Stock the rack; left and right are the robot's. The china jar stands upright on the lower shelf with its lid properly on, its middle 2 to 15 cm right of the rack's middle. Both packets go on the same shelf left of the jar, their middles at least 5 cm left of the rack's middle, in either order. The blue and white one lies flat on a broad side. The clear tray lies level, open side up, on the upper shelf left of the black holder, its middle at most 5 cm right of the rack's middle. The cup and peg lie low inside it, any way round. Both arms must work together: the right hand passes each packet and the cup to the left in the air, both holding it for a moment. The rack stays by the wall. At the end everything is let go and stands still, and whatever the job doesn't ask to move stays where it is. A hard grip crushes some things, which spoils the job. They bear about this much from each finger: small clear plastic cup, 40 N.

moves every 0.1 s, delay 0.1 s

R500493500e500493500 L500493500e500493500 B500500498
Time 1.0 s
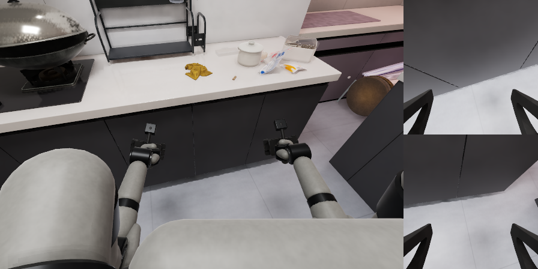C546 R589661385511566575598481502089e579608267 L446663380484567573597524500089e459608264

R500487499e500486500 L500484502e500486501
R500481499e500480500 L500477502e500480501
R500479499e500478500 L500476501e500478501
R500479500e500478500 L500476501e500477501
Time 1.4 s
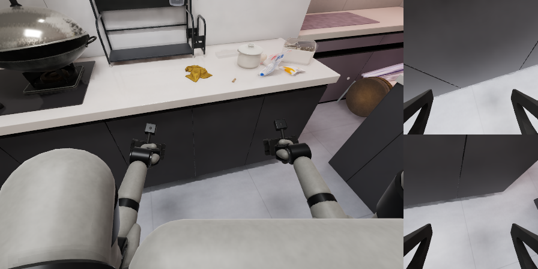C546 R584654386511566575598481502089e574601268 L441656382484567573597524499090e453602266

R500479499e500478500 L500476501e500477501
R500478500e500478500 L500476502e500477501
R500478500e500478500 L500476502e500477501
R500478500e500478500 L500476501e500478501
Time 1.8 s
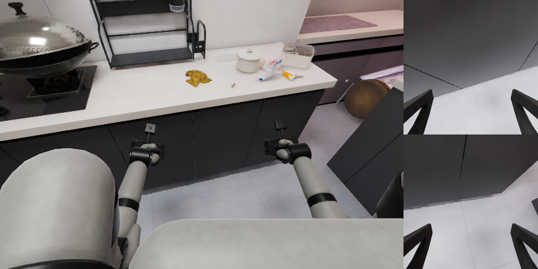C547 R585658385512566575598481501089e574605267 L442660382485567573597524499090e454605266

R500478499e500478500 L500476501e500478500
R500478500e500478500 L500477501e500477500
R500482500e500481500 L500481501e500481501
R500489500e500488500 L500487501e500488500
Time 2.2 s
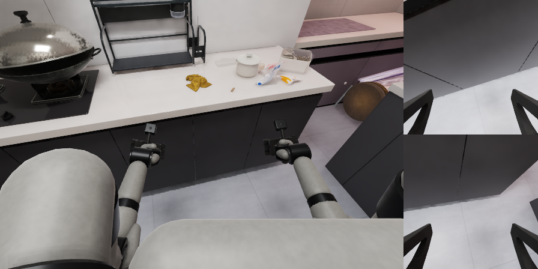C546 R585655386511566575598481502089e576603268 L442657381484567573597524500090e455604265

R500496499e500494500 L500494501e501494500
Re499495500 L500497500e501495501
Re499496500 L500498500e501496501
Re499496500 L499497501e501495501
L500497501
L500498500
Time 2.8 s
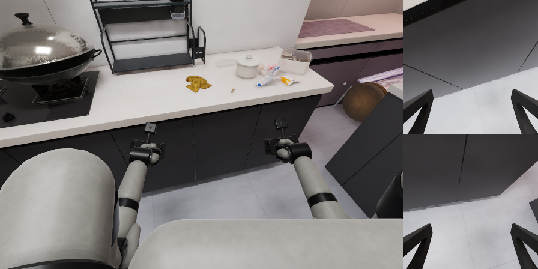C547 R580657386510565575598481503089e572605268 L437659380483567572597524501090e451605263

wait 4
R502496497498497498500 L502492499503502499500
R504492495497494497500 L505486497505504497500
R509484489494487493500 L510473493511508494500
R513480483491481490500 L514466488515511491500
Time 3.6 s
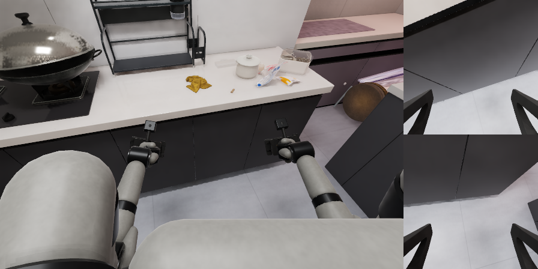C547 R580655384508568573597478510089e577603267 L439654380488562577598521498090e449606260

R518476480490477487500 L513458485518513491500
R523475479489476486500 L515457483518514491500
R522472480489475485500 L517454483518513491500
R522470481489475484500 L517452483517513491500
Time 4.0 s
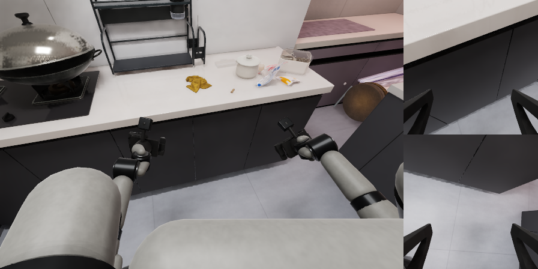C547 R585648375497578563584468544089e595593263 L446636375509541591598511485090e446608246

R522470480489475484500 L519450483516513491500
R522470479490475485500 L518448482515512491500
R523468478492475486500 L518449482514511491500
R522469475493476487500 L517450483513511492500
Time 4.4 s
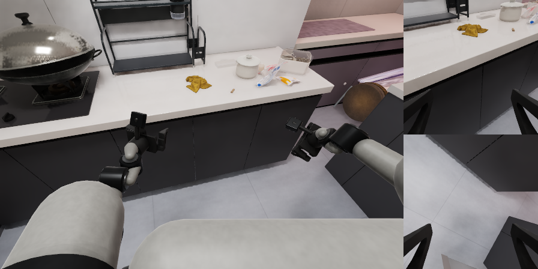C547 R592638366494587549556463574089e612571261 L454615369529517594595502470090e445608236

R522470471494477488500 L514461487510508494500
R522473467494477488500 L510469490508506496500
R523473464495477489493 L504483494504504498500
R525470463497477489493 L499491497503502500500
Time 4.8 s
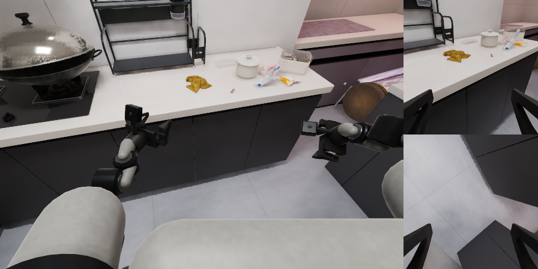C547 R599627355491591540524463590088e620542259 L460601365540502592592499460090e446608232

R527465461499477490489 L499497499
R525460464502477491494 L498498499
R524459465504476492490 L498499499
R524460462504477493494 L499499499e493496499
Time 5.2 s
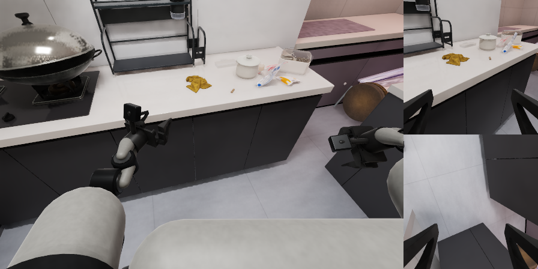C547 R607616338488592536490463592074e611508260 L460600364541501591591500459090e445608232

R525461460504477494489 L498498499e492495499
R525461460504477494493 L498499500
R522466464503480495490 L497499501
R518470469503483496495 L497499501
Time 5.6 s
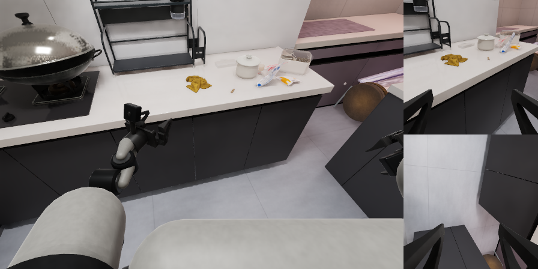C547 R615603321482592536459460582060e602494256 L461600364542500591591500458090e444607232

R512479480502489497500 L498498501
R508486487501493498500 L499498500
R503492495501496499500e503499487
R504495498e504501488 Le493496500
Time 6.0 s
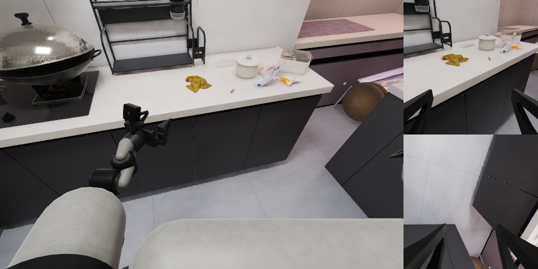C547 R619596313479591536447459575056e599490253 L460600364541500591591500459090e444607232

R500497502 Le494496500
R500498501
R500498501
hold
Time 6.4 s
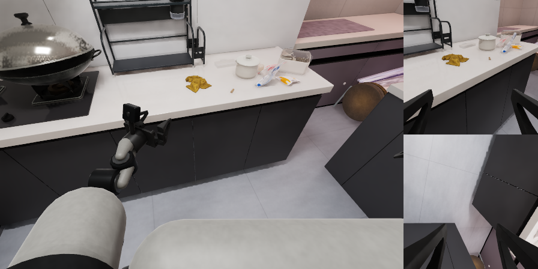C547 R620596313480591536447459574056e599490250 L460600364541500591591501459090e443606231

hold
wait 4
B505499501
B510499502
B515498503
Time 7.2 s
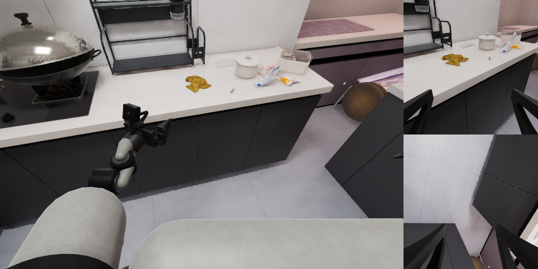C547 R620596313480591536447459574056e600490250 L460600364541500591591500459090e442606231

B518498504
B519497504
B519497504
B519497504
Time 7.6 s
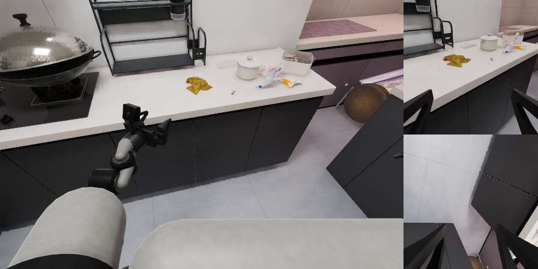C547 R623595312480591536448459575056e602490249 L465600366543500590590500457090e444606234

B519497504
B519497505
B519497505
B519496505
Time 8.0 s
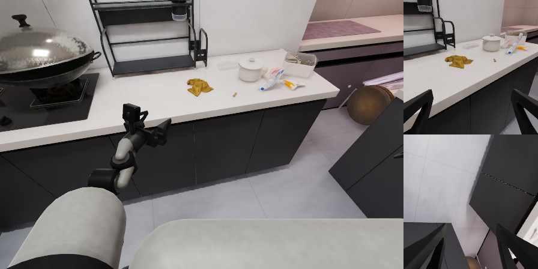C546 R623592313480591536447459575056e601487251 L463597366542500591591500458090e444603234

B519496504
B519496504
B519497504
B519497504
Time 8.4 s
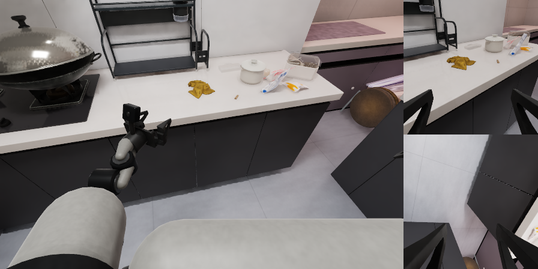C546 R624593314480591536447459574056e604487252 L465597367542500591591500458090e446604234

B519497504
B519497505
B519497504
B519497504
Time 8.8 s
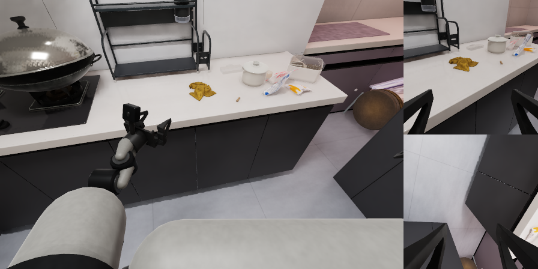C546 R620591319480591536447459574056e599485256 L461595371542500591591500458090e442601238

B519497504
B519497504
B519497505
B519497505
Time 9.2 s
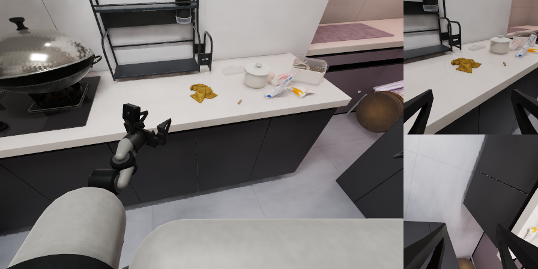C546 R623592314480591536448459575056e602486251 L464596367542500591591500458090e445603235

B519497505
B519497504
B519497504
B519496504
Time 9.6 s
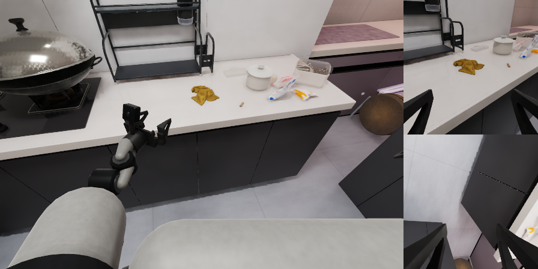C546 R624595316480591536447459574056e604490253 L465599368541500591591500459090e447606235

B519496504
B519496504
B519497504
B519497505
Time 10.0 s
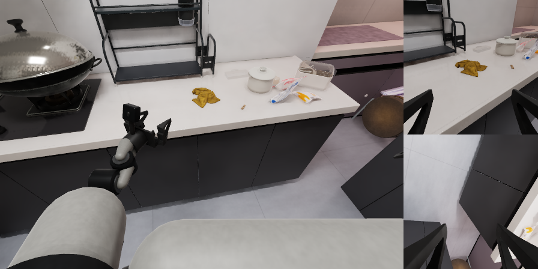C546 R628596316480591536447459574056e607491253 L468600368542500591591500458090e450607236

B519497505
B519497505
B519497504
B519497504
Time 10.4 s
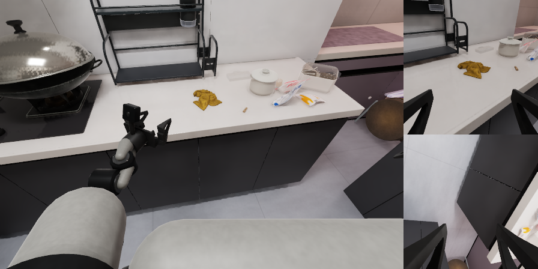C546 R626592318480591536447459574056e606486255 L467596370542500591591500458090e448603237

B519497504
B519497504
B519497504
B519497504
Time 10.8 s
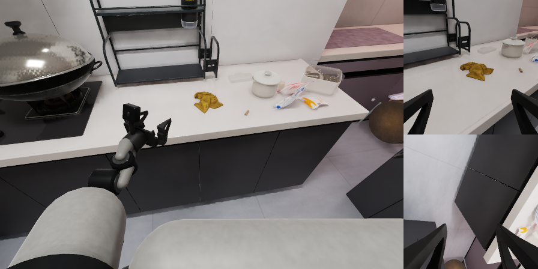C546 R623593314480591536447459574056e603487251 L463597366542500591591500458090e445604233

B519497504
B519496505
B519496505
B519496505
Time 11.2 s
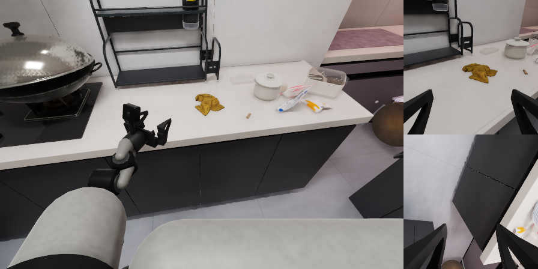C546 R621597312480591536448459575056e600491250 L462601366543500590590500457090e442607234

B519497504
B519497504
B519497504
B519497504
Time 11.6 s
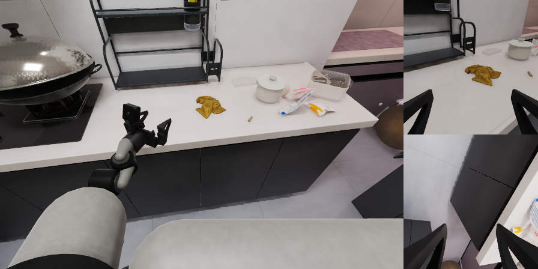C546 R623593313480591536447459574056e602488250 L463597365542500591591500458090e444604233

B519497504
B519497504
B519497505
B519497505
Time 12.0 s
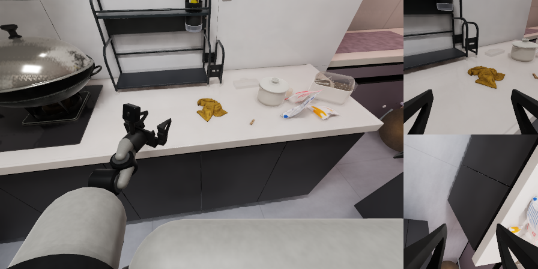C546 R623594307480591536448459575056e602489244 L464598360542500591591500458090e445605228

B519497505
B519497504
B519497504
B519497504
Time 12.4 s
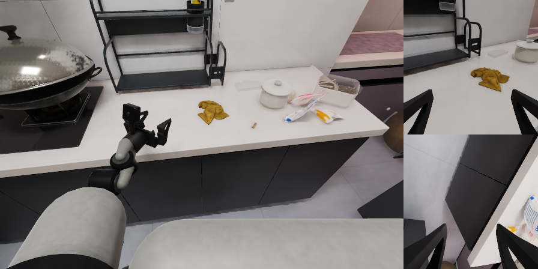C546 R621595314480591536447459574056e601490251 L462599366541500591591500459090e444606233

B519497504
B519497504
B519497504
B519497505
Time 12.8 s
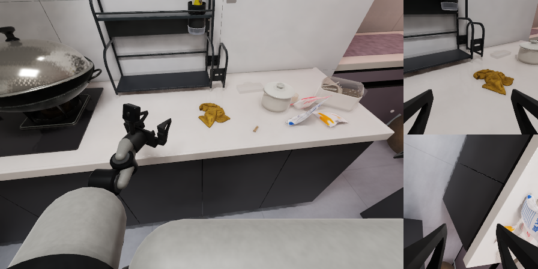C547 R621593310480591536448459575056e600487248 L462597364543500590590500457090e442604231

B519497505
B519497504
B519497504
B519497504
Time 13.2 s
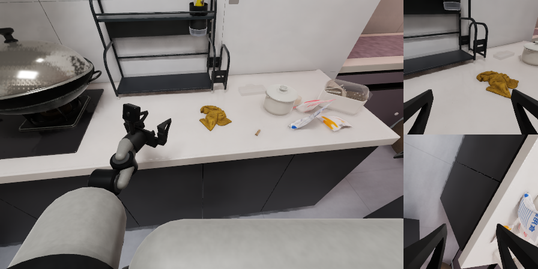C546 R626596311480591536448459575056e605490248 L467600364543500591591500457090e447607232

B519497505
B519497505
B519497504
B519498504
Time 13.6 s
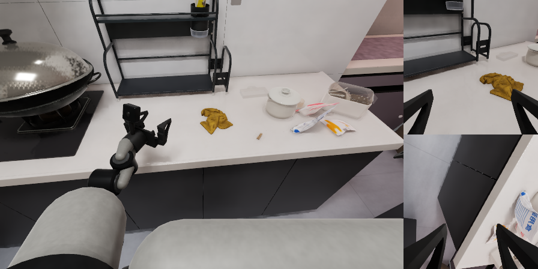C546 R621594312480591536447459575056e600488250 L461598365542500591591500458090e442605233

B519498504
B519498504
B519498504
B519498505
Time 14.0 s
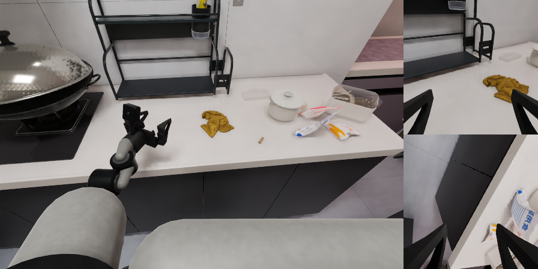C546 R625594319480591536447459575056e604488257 L465598372542500591591500458090e446605240

B519498505
B519499505
B519499504
B519499504
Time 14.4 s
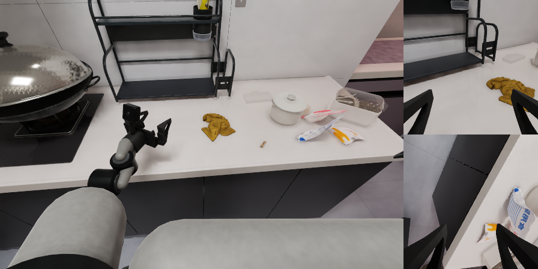C546 R623593313480591536448459575056e602488250 L464597367543500590590500457090e444604234

B519499504
B519499504
B519499504
B520499504
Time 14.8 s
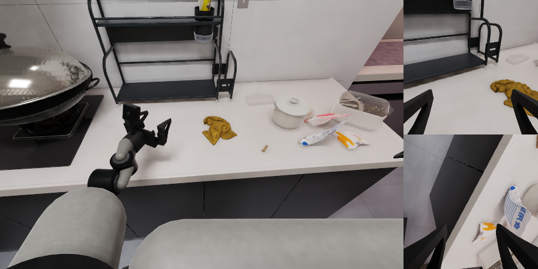C546 R623595314480591536447459575056e602489251 L464599367542500591591500458089e444605235

B520499504
B520499504
B519499505
B519499505
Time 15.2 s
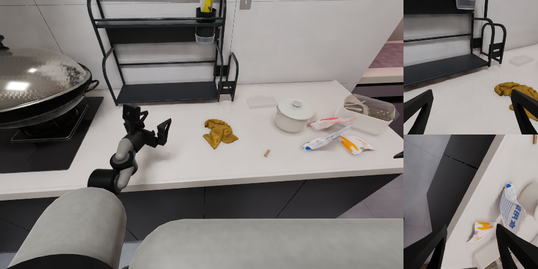C546 R621594313480591536447459574056e600489250 L462598366542500591591500458089e443605233

B519499504
B519499504
B519498504
B519498504
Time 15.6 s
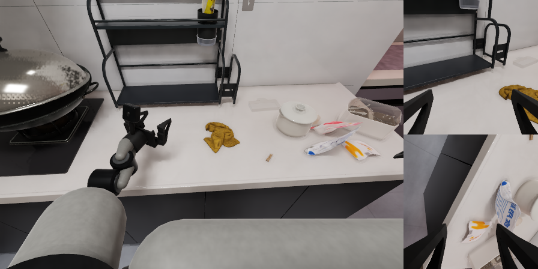C546 R622591318480591536447459574056e601485255 L462595369541500591591500459089e444602237

B519499504
B520499505
B520499505
B520499504
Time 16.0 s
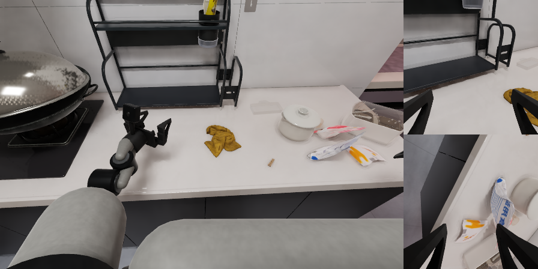C546 R623594313480591536448459575056e602489251 L464598367542500591591500458089e444605234

B519499504
B519499504
B519499505
B519499505
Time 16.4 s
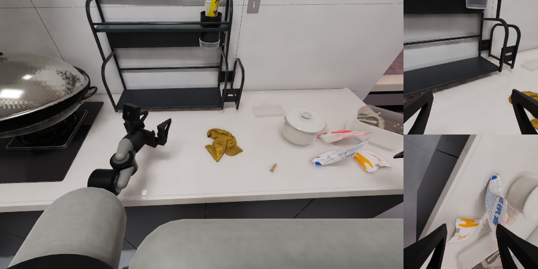C546 R627589314480591536447459575056e607484251 L468593366542500591591500458089e449600234

B519499504
B519499504
B519499504
B519499504
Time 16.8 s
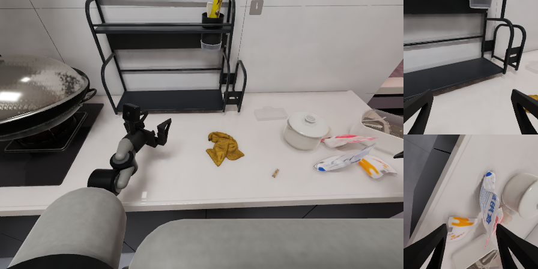C546 R623593312480591536448459575056e602488250 L464598366542500591591500458089e445604234

B520498505
B520498505
B520498504
B520499504
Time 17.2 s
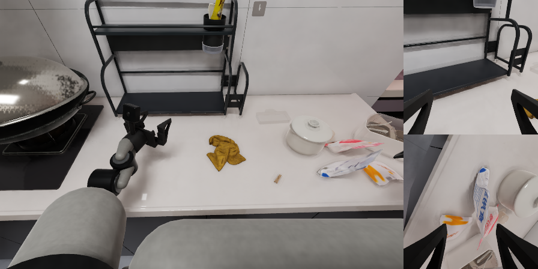C546 R622596310481591536449459576056e600490248 L464600367544500590590500456089e442606235

B519499504
B519499504
B519499505
B514499503
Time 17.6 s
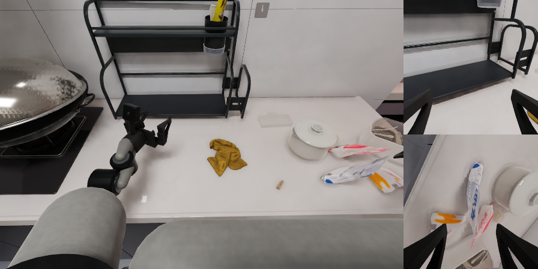C546 R624596316480591536447459574056e603491253 L465600368542500591591500458089e446607236

B510500502
B505501501
hold
hold
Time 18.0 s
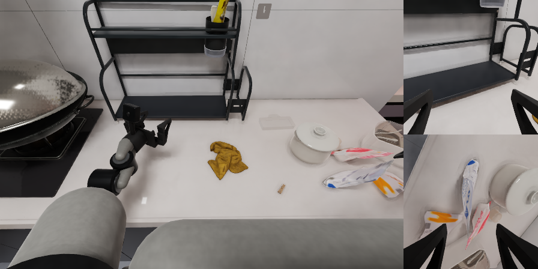C546 R624592314480591536447459574056e603486252 L464596367542500591591500458089e445602234

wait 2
R501508504
R502516508501500499500
R501527512502499498500
R499534512e521525503
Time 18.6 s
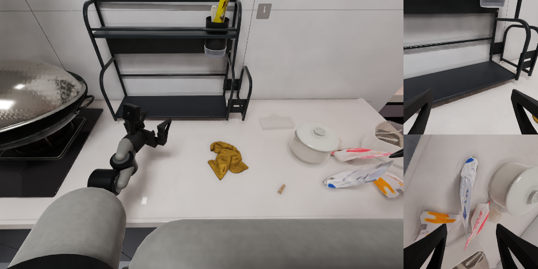C546 R624597315481591537447458574056e605490251 L464597366542500591591500458089e445604233

R496532511e520525501
R494526510
R496516506
R500512503
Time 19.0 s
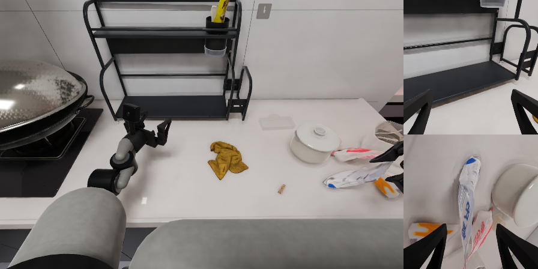C546 R622608319481591538446458573056e611499252 L464597366542500591591500458089e445604233

R500506502500500499460
R502502501500500499460
R502500499500500499460
R501500499500500500479
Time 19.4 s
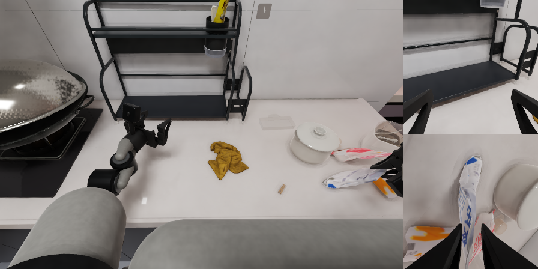C546 R622610320481590538446458573013e612500253 L464597366542500591591500458089e445604233

hold
hold
hold
R500496494 L507497501499503501500
R499492490 L514495502498506503500
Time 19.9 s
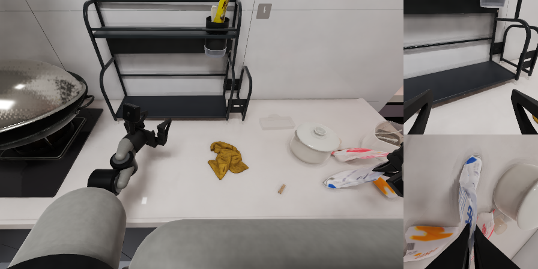C546 R622610320481590538446458573004e611500252 L464597366543501591591501457089e444603234

R495481480 L530490504497513508495
R491471474 L543484505497520511495
R483463485498503503497 L550479505497524513492
R476462497495505505497 L550479504497524514495
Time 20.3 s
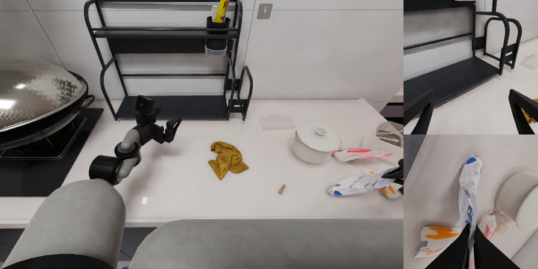C546 R620604312481591536447459575004e607493249 L476595367559510580580506441083e437600241

R461464514492507509497e489484486 L551478498497524514494e469468542
R455465524490510512497e494490490 L550478494497523514500e473465543
R450467533491510514498 L548478487497522514500
R448471533490509514498 L549477483498521513500
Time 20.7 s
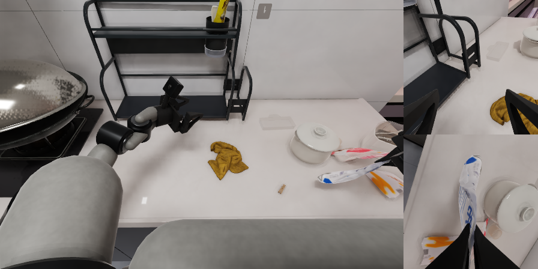C546 R606591317474593527463464585004e603488246 L497588366578527557555514418076e427589256

R449478535489509513498 L548477477498521512500
R451481539490509513498 L548476473498521512500
R451486539490509513498 L547475472498520512500e498461540
R451488540489509513498 L548474472498520512500e504460543
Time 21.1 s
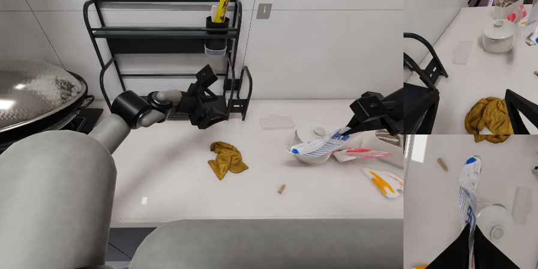C546 R588582333462590519480472594004e607492249 L517581355585542530526516405076e425578271

R455489537490507513498e530547519 L545484481499515509500
R460492531491506512498e531558519 L543494492500509506500
R473495522494505509498 L534504497499505502500
R479495514497503507498 L524505501
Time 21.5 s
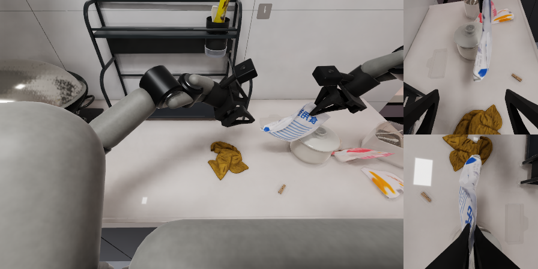C546 R572579347452587512493482598004e617508256 L535578348584552513506515401076e429569284

R490498505498502504498 L511502503e506496507
R494498502 L506499500e501494504
R498498499 L501495502
R498497499 L499498502
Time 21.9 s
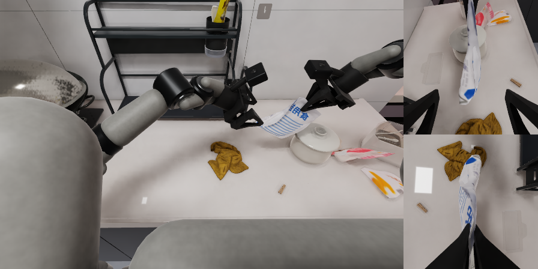C546 R569579349449585512496484599004e620517259 L539580348584552512505515401076e432569287

R498497500 L499498502
R498497500 L500498502
R499497500 L500498501
R499497500 L500498501
